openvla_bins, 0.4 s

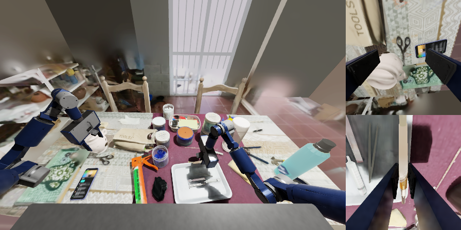R 189 295 706, -1 73 68, -14 -68 72, 14. L -443 155 632, 0 77 64, -15 63 -76, 86. Base. Camera 719, 1 -78 -63

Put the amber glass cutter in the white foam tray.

137 182 64 120 130 131 0 128 128 128 128 128 128 255 128 128 128
